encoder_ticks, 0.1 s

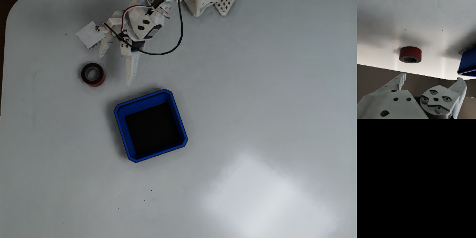R joints 60 -23 64 -2 95, 126 -200 59, 39 -68 -62, 85 52 -4, 68. Camera 346 -73 679, -17 -1 -99, 6 100 -2
2728,1786,2781,2022,3129,68

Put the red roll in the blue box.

2774,1866,2727,2039,3112,68
